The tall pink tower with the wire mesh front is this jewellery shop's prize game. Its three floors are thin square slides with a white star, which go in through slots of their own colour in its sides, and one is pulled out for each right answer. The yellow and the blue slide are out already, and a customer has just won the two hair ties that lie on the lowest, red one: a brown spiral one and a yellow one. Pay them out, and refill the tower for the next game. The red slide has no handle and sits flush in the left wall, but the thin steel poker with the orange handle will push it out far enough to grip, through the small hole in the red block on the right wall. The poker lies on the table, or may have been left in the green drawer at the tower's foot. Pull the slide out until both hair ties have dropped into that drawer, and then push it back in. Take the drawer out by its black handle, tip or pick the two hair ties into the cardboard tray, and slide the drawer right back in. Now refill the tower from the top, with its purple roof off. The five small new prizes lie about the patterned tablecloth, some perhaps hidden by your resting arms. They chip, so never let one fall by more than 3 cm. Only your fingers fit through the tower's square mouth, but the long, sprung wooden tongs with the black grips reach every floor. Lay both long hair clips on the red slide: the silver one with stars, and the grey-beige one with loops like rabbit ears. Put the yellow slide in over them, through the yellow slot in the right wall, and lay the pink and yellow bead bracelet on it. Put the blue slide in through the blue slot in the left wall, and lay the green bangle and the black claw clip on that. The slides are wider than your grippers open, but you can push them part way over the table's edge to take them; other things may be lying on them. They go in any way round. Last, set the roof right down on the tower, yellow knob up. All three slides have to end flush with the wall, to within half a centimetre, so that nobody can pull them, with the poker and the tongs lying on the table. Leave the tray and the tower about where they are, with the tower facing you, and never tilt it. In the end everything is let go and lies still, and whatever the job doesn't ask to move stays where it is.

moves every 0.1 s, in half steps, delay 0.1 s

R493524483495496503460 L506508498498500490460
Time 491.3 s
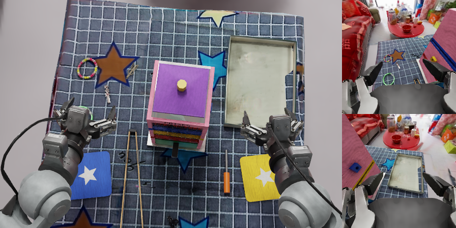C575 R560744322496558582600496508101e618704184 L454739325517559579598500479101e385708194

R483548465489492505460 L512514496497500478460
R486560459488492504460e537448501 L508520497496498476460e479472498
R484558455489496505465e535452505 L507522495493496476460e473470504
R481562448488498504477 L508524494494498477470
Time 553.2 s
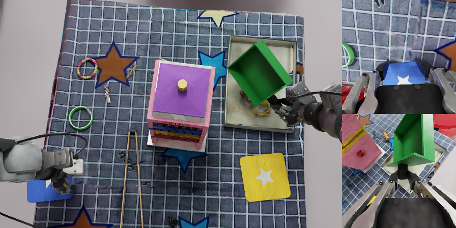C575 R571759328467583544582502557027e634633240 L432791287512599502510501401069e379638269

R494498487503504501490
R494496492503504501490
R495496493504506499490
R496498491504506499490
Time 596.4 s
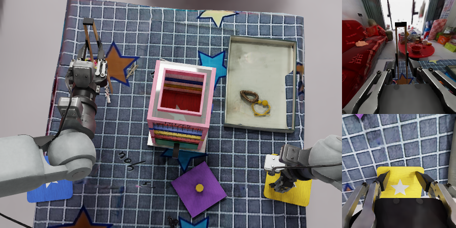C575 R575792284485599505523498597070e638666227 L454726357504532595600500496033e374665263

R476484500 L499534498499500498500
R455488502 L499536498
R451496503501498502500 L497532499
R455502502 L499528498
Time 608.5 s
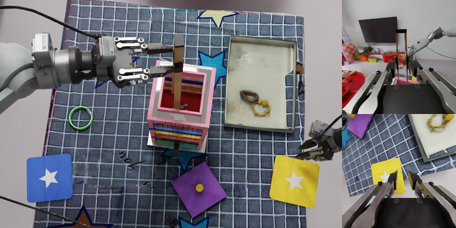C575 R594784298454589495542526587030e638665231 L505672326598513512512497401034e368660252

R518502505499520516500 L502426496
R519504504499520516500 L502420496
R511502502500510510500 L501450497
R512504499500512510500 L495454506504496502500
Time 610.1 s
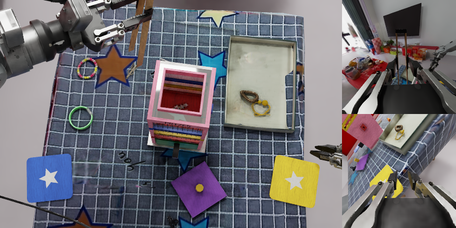C575 R604786301430562536569547555030e638669224 L488664347583524551550509414034e365656243

R499506488500512510500 L491544511499488498500
R501502497502518513500 L484554523501482497500
R503508491500520514500 L483572521499480498500
R496506491500512510500 L491546511499488498500
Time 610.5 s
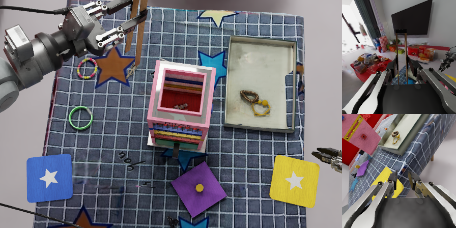C575 R605786301430556545572552546030e638671223 L485674351576523561560509421034e364657241

R496506488500510510500 L492546510499490498500
R498502494503516515500 L486554522502484496500
R499506488501518516500e495524486 L486574522499482496500
R496506488500510510500e496516488 L496548508498490497500
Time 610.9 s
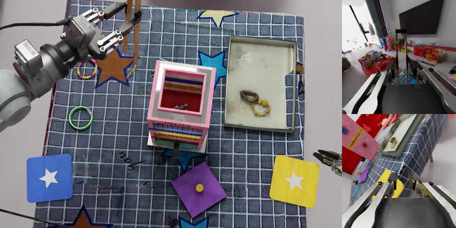C575 R606787299431551552572557540030e638673222 L482682355571520568568508427034e364659241

R497502492501512512500 L495546511498490497500e505524507
R498500497503518518500 L489554520501486494500e506530513
R496508488501518519500 L488574521498484494500
R496506491500510510500 L492548513498490497500
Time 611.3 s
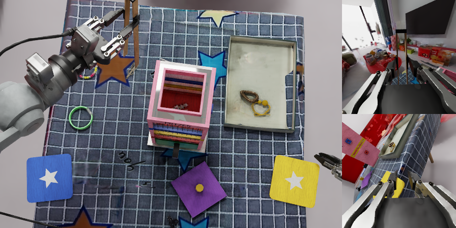C575 R607788298433543561570565531030e637676220 L479694359563518575576506435034e365664244

R498504490500510510500 L494546512499492496500
R500498493501516516500 L488552521503486493500
R496506483499518520500 L486578522498484494500
R495504489499510513500 L494550512498492497500
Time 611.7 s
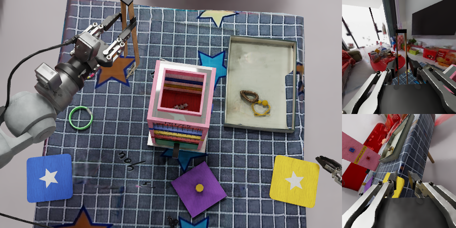C575 R608788296436536568566572523030e636680219 L476704363557515581581503442034e367669247

R495504489501510512500 L492548513498490497500
R500500493503516518500 L488554521501486494500
R495506482500516522500 L488574518500486493500
R498506480499518523500 L489576515499488496500e521550512
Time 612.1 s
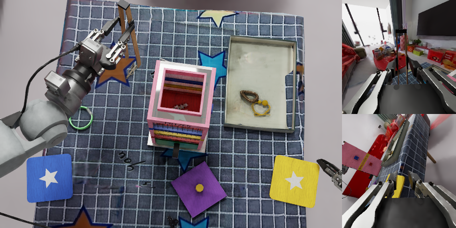C575 R608789294440529574559579517030e634684218 L474715366550512585586500449034e370675251

R500504478498520526500 L494580509498492497500e520550508
R496504481498514521500 L495558506498494497500
R494506477499514523500e487532470 L495528503
R500502476499520530500e481538462 L501504502
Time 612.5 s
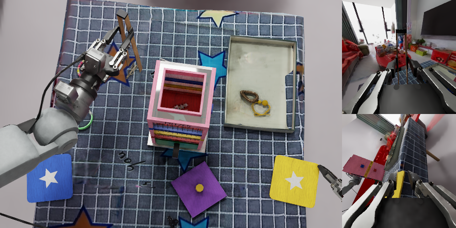C575 R609789291445521581547588510030e632690214 L473726367547513587588498453034e373681252

R497506468498522536500
R498504465498520536500
R496504466498518533500
R496504469498514528500
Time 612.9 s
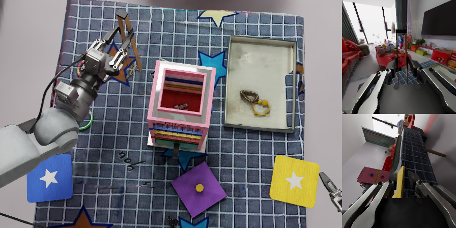C575 R609790285452511587527596503030e628697209 L473726367547513587588498453034e373682252

R498502477499510523500
R503498483501510516500
R504496485502510513500
R500496486500508514500
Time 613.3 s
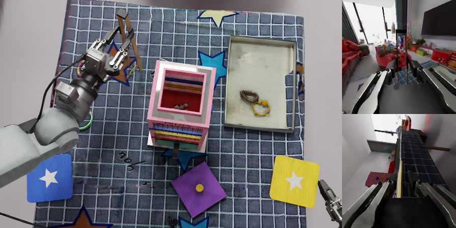C575 R609791280457505590511599500030e623703199 L473726368547513587588498453034e373682252

R501496487500506514500
R500496486500506514500
R503496491502508510500
R499498496503504505500e487510482
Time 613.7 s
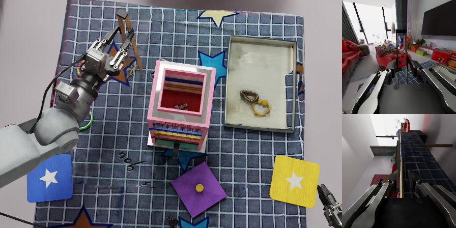C575 R609791277460502592503600499030e621705194 L473726368547513587588498453034e373682252

R501496502
R504494502
R500496500
hold
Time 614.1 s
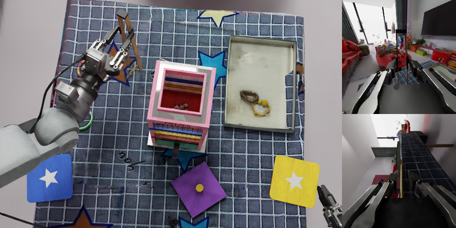C575 R609791277461501592502600499030e619707191 L473726368547513587588498453034e373682253

R498496501
R498496501
R498496501
R498496501
R498496501
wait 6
R493500517 L497512499501500502500
R486500532 L494520499502500503500
R489498530 L494520499
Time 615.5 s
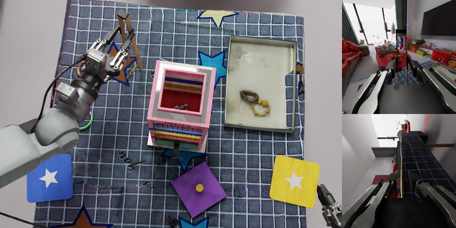C575 R608791279461501592501600499030e619707191 L473727367547512587588499453033e373682253

R491496526 L496516501
R493500525e495504489 L498512501
R492496527e492504489 L497514499
R498496521 L500512500
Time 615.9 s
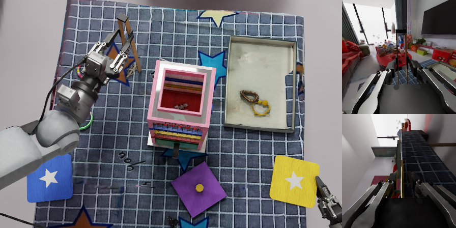C575 R606790284461501592501600500030e618707192 L472730367547512588588500453033e374683253

R497500509 L500508500
R494502509 L500504500
R495502513
R493500517e493504490
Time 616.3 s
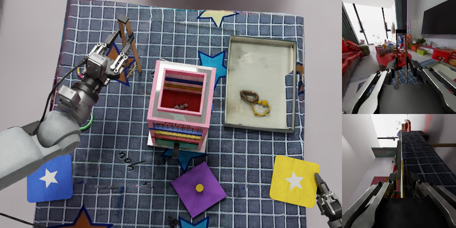C575 R605790286461501592501600500030e617708191 L473731367547512588588500453033e374684253

R494498519e492506489
R500498510
hold
hold
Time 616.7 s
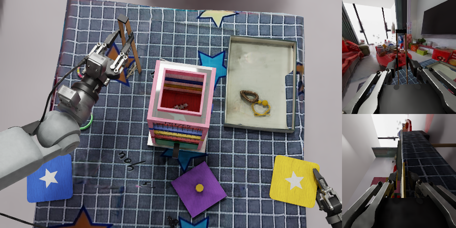C575 R604790289461500592501600500030e616709190 L473731367547512588588500453033e374684253

hold
R500502500497500499470 L500502500501500502466
R500502500497500499470 L500502500501500502466
R502498499500500500480 L498500501500500500473
